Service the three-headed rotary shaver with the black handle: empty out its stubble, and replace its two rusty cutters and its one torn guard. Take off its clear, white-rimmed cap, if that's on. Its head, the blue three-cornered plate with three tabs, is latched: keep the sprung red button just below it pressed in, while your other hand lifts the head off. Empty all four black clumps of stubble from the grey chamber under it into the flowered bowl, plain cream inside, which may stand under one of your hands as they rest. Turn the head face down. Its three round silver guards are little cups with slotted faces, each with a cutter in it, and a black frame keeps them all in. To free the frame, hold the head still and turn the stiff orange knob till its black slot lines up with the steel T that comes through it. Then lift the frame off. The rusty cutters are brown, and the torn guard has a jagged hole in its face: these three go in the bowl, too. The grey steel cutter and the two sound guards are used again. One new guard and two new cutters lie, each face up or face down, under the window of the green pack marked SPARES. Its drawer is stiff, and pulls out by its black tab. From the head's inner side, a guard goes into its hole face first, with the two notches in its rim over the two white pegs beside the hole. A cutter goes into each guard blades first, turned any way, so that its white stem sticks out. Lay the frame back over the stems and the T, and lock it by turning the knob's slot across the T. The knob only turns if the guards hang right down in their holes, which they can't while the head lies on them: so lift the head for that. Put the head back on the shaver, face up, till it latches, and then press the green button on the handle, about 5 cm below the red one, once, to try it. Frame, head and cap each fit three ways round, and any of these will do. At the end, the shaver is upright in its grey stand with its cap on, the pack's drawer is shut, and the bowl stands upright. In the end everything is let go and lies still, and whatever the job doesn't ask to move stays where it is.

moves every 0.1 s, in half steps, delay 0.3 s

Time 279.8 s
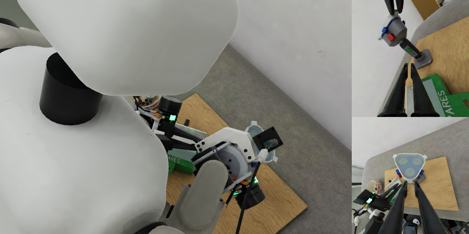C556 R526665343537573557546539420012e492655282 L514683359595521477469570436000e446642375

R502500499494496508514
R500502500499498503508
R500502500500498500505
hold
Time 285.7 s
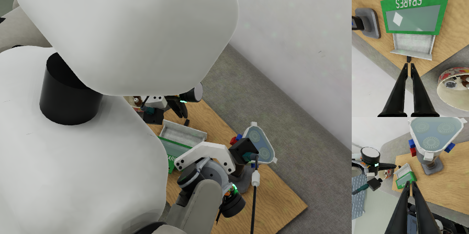C556 R511671345513568573557555439000e489655274 L504691383534593485413537533000e460621387

R480520510506492505500e518502492
R488516508504492501500
R484514509505494503500
R480516509508494504500
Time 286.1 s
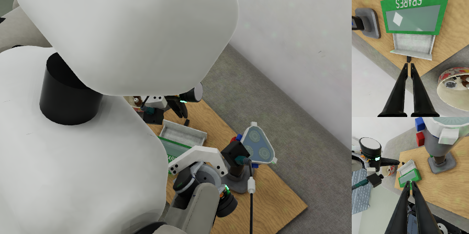C556 R507675348506564577559560446000e489655274 L504691383534593485413537533000e460621387

R476516510508494506500
R476518510506494506500e510500499
R476516510508492506500e515500500
R482518508507492502500
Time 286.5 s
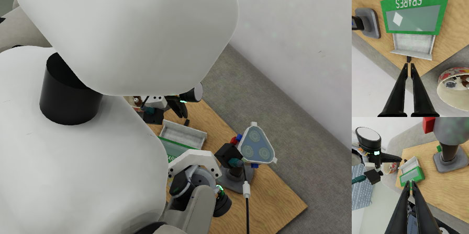C556 R503678349501560580560564451000e490655273 L504691383534593485413537533000e460621387

R480516509506494505500
R485510507505496503500
R488508508505496503500
R485510511506496505500e512500505
